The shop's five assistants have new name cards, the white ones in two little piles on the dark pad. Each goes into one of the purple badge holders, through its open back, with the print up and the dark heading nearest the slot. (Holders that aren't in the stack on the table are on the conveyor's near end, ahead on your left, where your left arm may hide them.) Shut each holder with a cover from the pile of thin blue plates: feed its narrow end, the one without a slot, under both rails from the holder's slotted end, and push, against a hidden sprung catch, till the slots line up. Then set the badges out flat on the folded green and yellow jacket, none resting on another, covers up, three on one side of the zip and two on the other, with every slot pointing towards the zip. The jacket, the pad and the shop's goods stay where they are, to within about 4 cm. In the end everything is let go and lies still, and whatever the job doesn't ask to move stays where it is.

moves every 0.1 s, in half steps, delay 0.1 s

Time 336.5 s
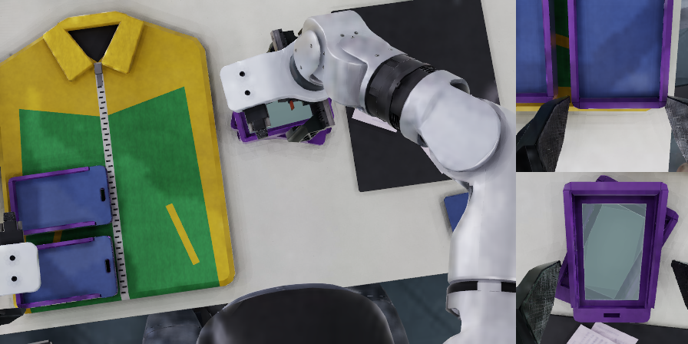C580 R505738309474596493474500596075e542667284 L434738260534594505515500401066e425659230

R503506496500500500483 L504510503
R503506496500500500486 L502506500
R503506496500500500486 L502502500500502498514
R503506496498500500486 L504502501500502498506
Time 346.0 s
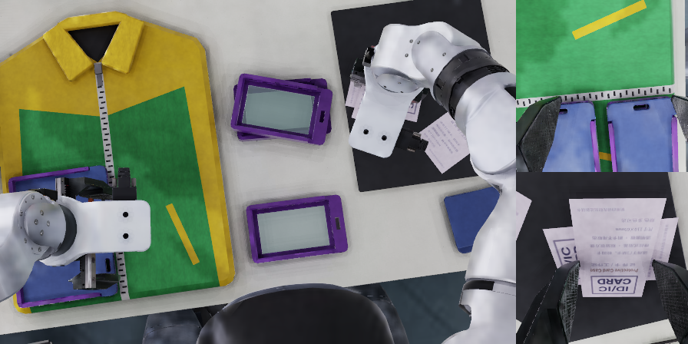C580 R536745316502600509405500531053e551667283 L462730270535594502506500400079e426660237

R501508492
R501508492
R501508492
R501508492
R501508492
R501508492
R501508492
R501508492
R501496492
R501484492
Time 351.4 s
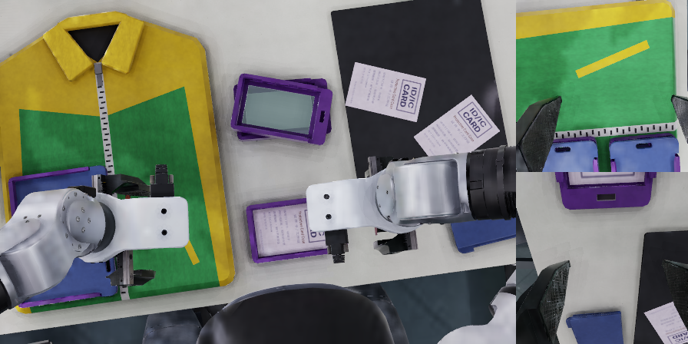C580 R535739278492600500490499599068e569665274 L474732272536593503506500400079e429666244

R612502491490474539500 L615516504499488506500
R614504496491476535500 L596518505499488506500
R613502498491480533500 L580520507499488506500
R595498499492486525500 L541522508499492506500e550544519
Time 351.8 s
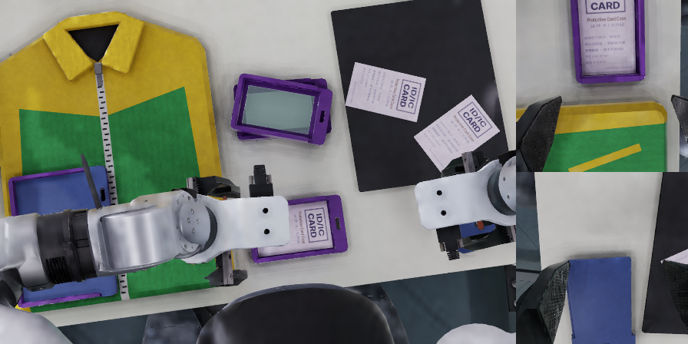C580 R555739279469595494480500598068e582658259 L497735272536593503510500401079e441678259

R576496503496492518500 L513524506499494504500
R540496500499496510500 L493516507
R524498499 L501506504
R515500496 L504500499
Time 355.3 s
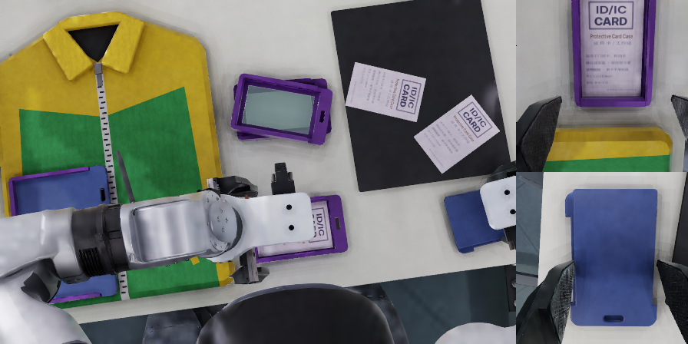C580 R567744279460591489475501597059e581665260 L500738273534594504514500401079e446684261

R500500500500500500489
R500500500500500500489
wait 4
R500488500 L496512501
R500476500 L490524503
R474480496500502500490 L489528505
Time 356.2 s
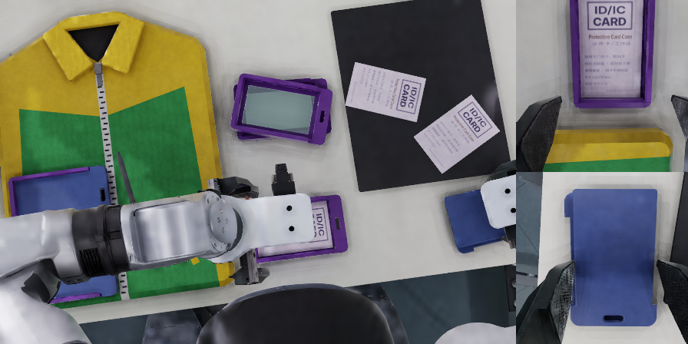C580 R566743279460591490476500597059e581664260 L500739273534594504513499401079e446684260

R450492495498504500490 L489528505
R412500492498508500490 L494522503
R390502491500510500490 L495520503
R384500490500510500490 L497512504
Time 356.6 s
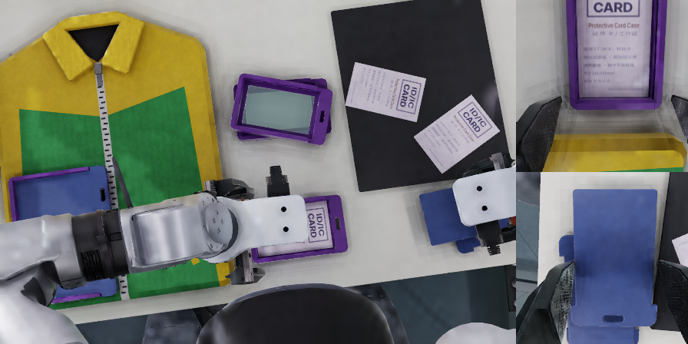C580 R556741279460591491478500598059e581661260 L499743273534594504513499401079e446685259

R386500492498510500490 L498506502
R412500496498508500490 L500502502500498500472
R438500497500506500490 L498502502500498500472
R468498500 L498500502500498502485
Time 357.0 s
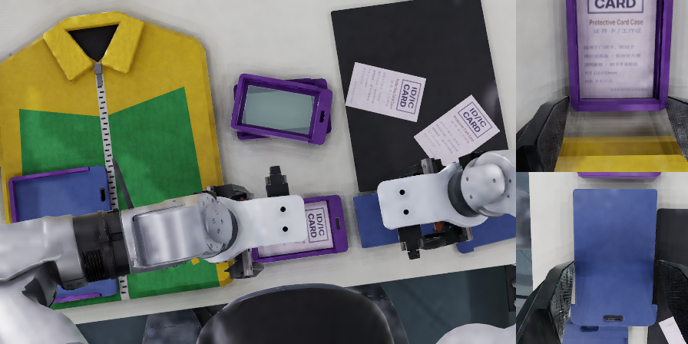C580 R539742278460591492484501599059e579662264 L499744273534594504514499401067e446685259

R482496501 L498500502500498502486
R490494503 L498500500500498502486
R490494503 L498500502500498500486
R490494503
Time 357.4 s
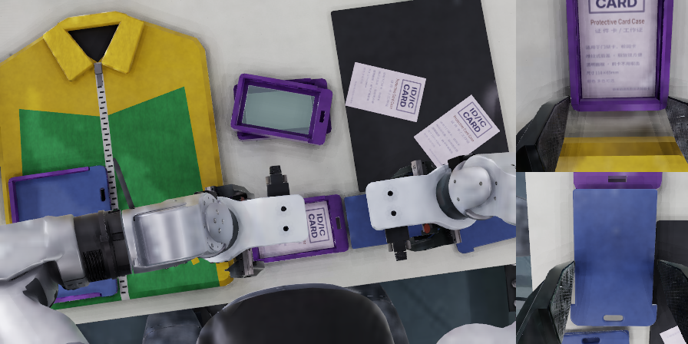C580 R537742277460592493485501599059e578662265 L499744273534594504514499401066e446685259

R490494503
R492496503
R494496501
hold
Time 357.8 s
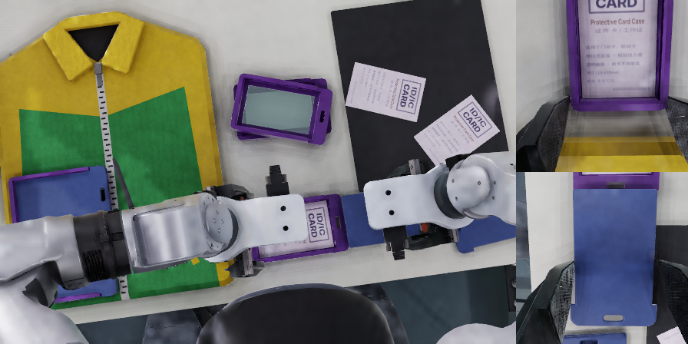C580 R536742278459591493485500599059e578662265 L499744273534594504514499401066e446685259

hold
hold
hold
R496504501
R492508503500498498490
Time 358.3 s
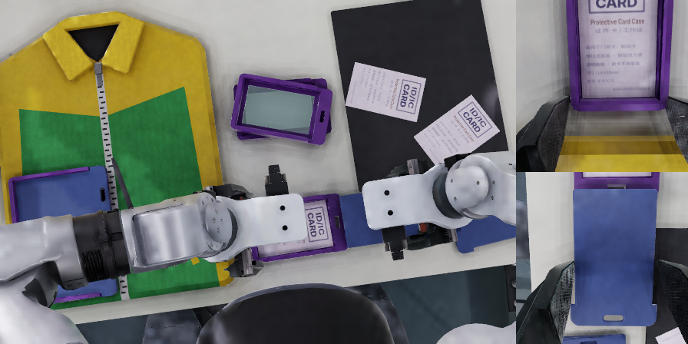C580 R536741278459591493484500599059e578662265 L499744273534594504515499401066e446685259

R492510503
R494510503
R492510503
R494508501
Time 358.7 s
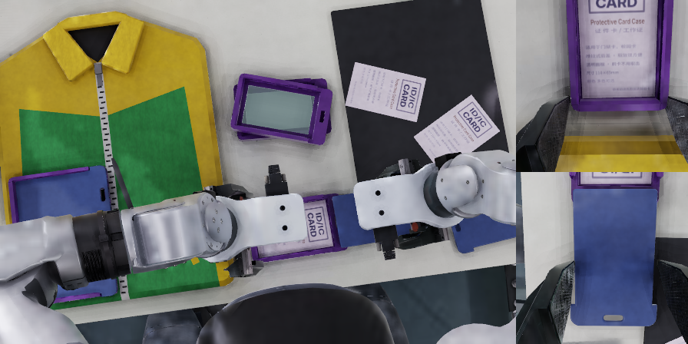C580 R534743278460591493483500599059e577664267 L499744273534594504515499401066e446685259

R492506499
R490504497
R490502497
R489500494
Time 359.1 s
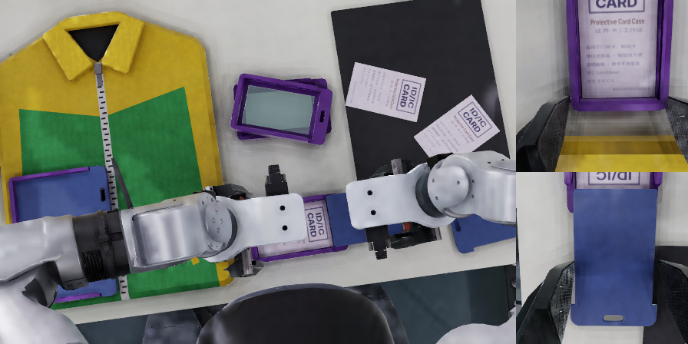C580 R532744278460591493484500599059e576665268 L499744273534594504515499401066e446685259

R486500496
R486500496
R486500498
R484500498
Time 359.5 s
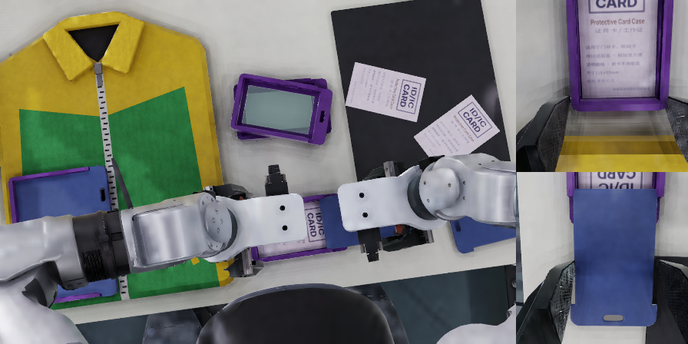C580 R530744277460591493484500599059e575665269 L499744273534594504515499401066e446685259

R484500498
R484500498
R484500498
R486498498
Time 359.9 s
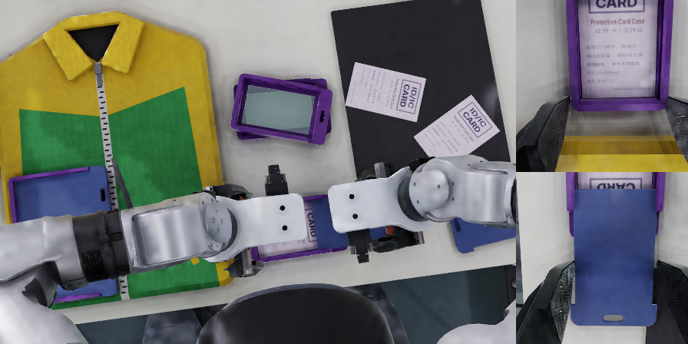C580 R528744277460591493484500599059e574666270 L499744273534594504515499401066e446685259

R486498498
R482498498
R482500496
R484500498
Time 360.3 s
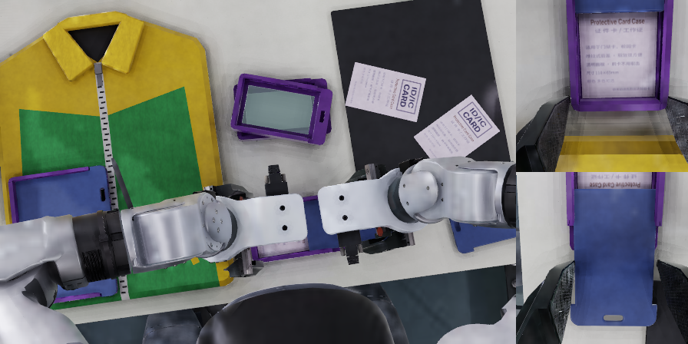C580 R525744277460591493484500599059e572667271 L499744273534594504515499401066e446685259

R484500498
R484498498
R490498499500498502514
R496498499500498502510
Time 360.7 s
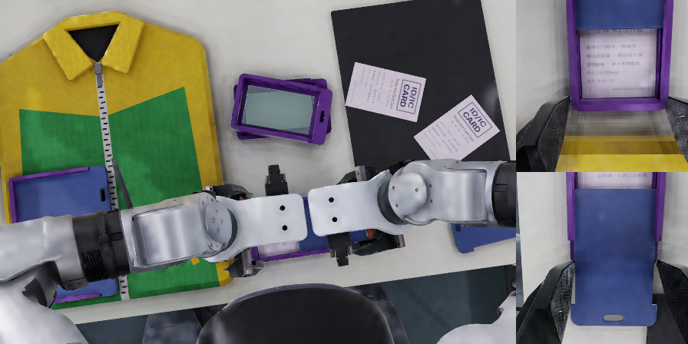C580 R523744276460591493484500599061e571668272 L499744273534594504515499401066e446685259

R498498500500500500505
hold
hold
hold
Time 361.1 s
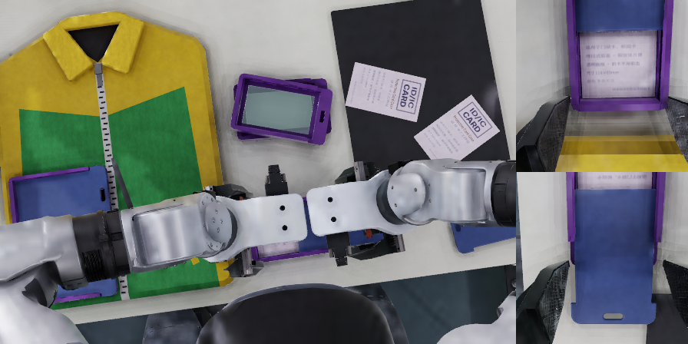C580 R523744276460591493484500599069e571667272 L499744273534594504515499401066e446685259

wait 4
R504494501500498498500
R508490501503498496500
R536492505
R563500509
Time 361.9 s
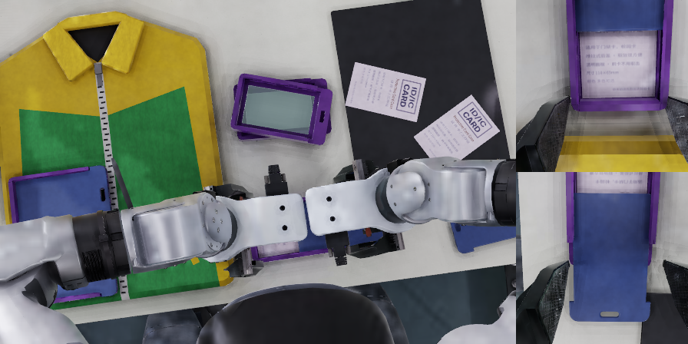C580 R523742277461592494483499599069e572666272 L499744273534594504515499401066e446685259

R579504511
R581506509
R556508504498498498468
R530510500498498498468
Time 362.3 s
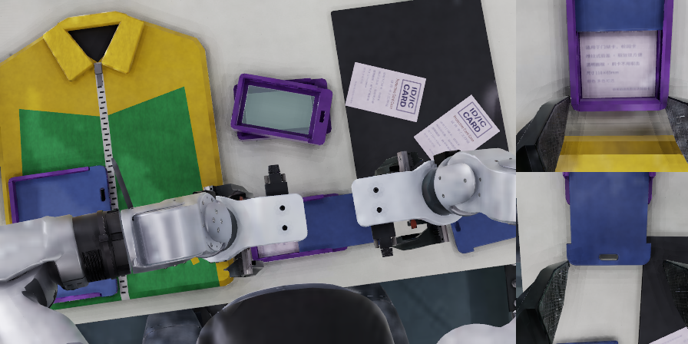C580 R535742279461592495484499599062e577663267 L499744273534594504515499401066e446685259

R515514496498498498481
R511518495
R507516495
R505512497
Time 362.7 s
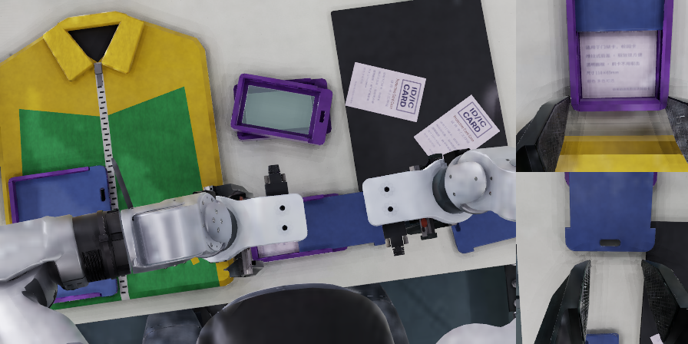C580 R537744279461592494483499599036e577664266 L499744273534594504515499401066e446685259

R493508495
R485506492
R475504488
R467502491
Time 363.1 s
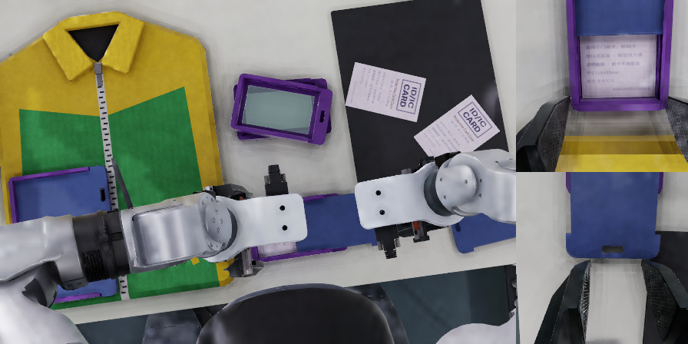C580 R535745278462592493482499598036e576665268 L499744273534594504515499401066e446685259

R463502493
R463502493
R469502494
R475502494
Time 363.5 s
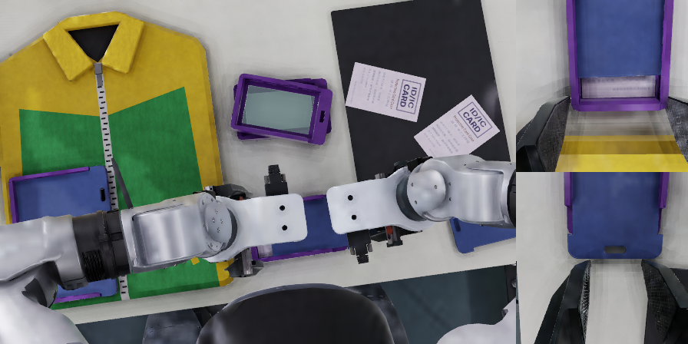C580 R528745277463593494483500598036e573667271 L499744273534594504515499401066e446685259

R469498492e491516505
R475498494e494514503
R484500498
R490498499
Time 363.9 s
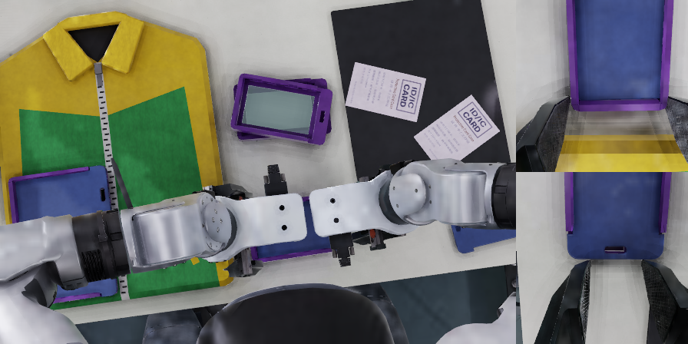C580 R524745277463593494483500599036e571669272 L499744273534594504515499401066e446685259

R492498497
R492498497
R490498497
R492498497
R492498497
R492498497
R512494500
R530490502
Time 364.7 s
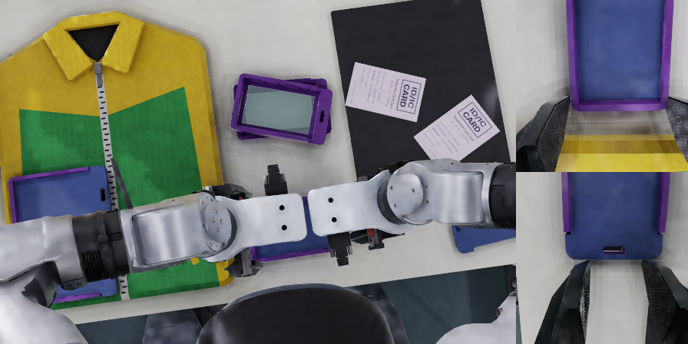C580 R524745277463593494484500599036e572669271 L499744273534594504515499401066e446685259

R561486509 L500500500500502500514
R591490513 L500500500500500500510
R597490514 L500500500502500500506
R592490509
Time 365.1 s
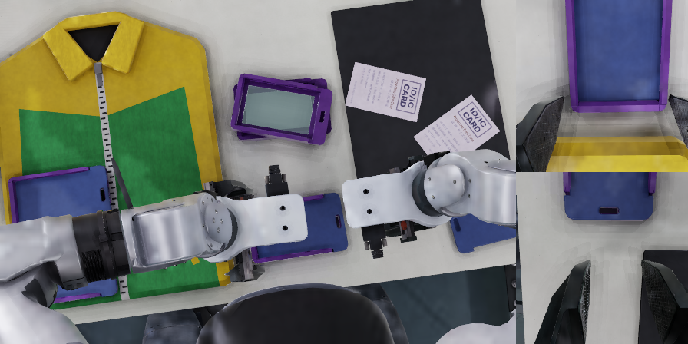C580 R533742279460592494483499599036e577664267 L499744273534594504514499401075e447685260

R576492507 L523500505498500516500
R562496505 L549500509496498528500
R542502502 L559502510492494539500
R530504500499504494500 L544506516494490546500
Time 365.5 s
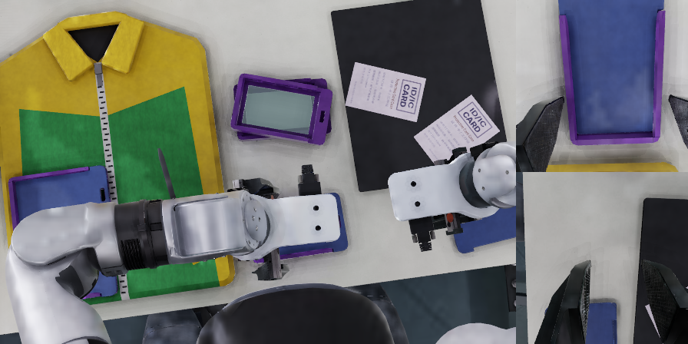C580 R543739280459591494482499598036e580661262 L507744274526596503512500401075e456688263

R522506499499504494500 L518504515496490532500
R520506499499504494500 L495504509498492518500
R520506499499504494500 L485504506499494506476
R520506499497504494500 L494502503500498502476
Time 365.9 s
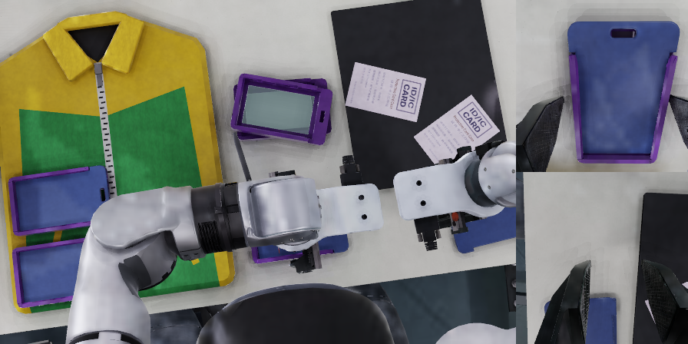C580 R544739281459591494482499598036e580660262 L511744275510599502516500401071e471688267

R516504498499504496500 L500500502500500500486e499492506
R510504499 L500500500500500500486
R504502501 L498500500500500500486
hold
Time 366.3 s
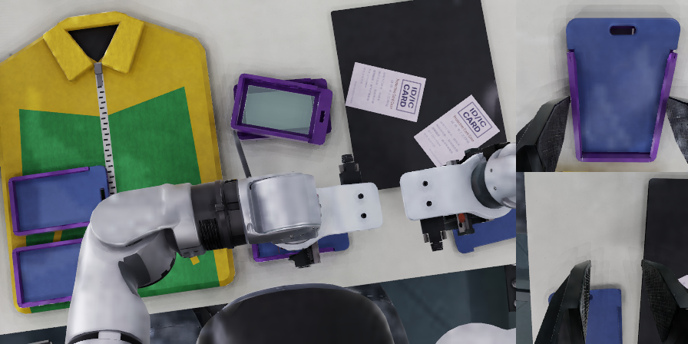C580 R546740280461592493483500599036e581660261 L511744275510599501517500401066e471687267

hold
L502484498
L502468498
L485458506
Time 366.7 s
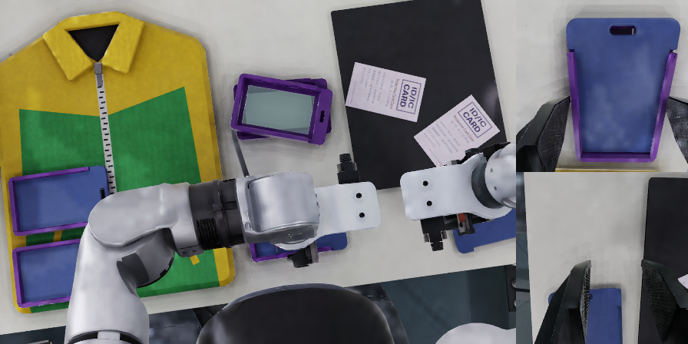C580 R546740280461592493483500599036e581660261 L511743276510600502517500401066e470687267

L471458508
R478496515500504498510 L447464517
R455494530501510494510 L437468519
R424488550501516494520 L424478524
